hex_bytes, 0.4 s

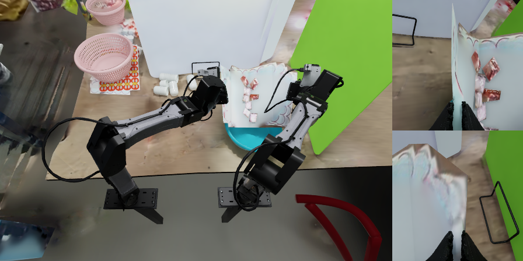R 381 625 553, 10 51 85, 99 1 -12, 8. L 90 621 541, 43 41 80, 87 -41 -26, 8. Camera 878, -1 87 49, 100 1 0

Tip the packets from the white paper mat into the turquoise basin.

7F080F7BF80999D835FFF80B8467BA7699548CAFFF
